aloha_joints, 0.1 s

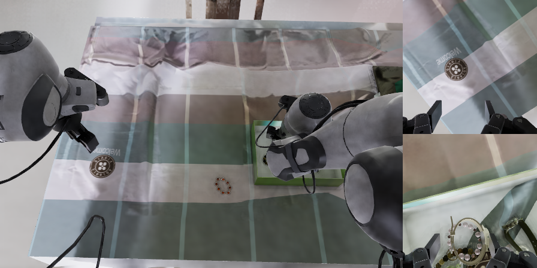R joints 9 21 -6 -138 -14 172 32, 549 -272 43, 23 -6 -97, -25 -97 0, 70. L joints 6 -19 -6 -144 -2 125 36, 426 308 256, 0 0 -100, -58 -82 0, 63. Camera 69 -7 964, 48 1 -88, 3 -100 0
[0.103, -0.333, -0.100, -2.510, -0.034, 2.178, 0.636, 0.71, 0.158, 0.373, -0.111, -2.411, -0.253, 3.003, 0.552, 0.80]

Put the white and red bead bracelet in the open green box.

[0.103, -0.333, -0.100, -2.510, -0.034, 2.178, 0.636, 0.70, 0.165, 0.365, -0.117, -2.418, -0.255, 3.000, 0.561, 0.79]
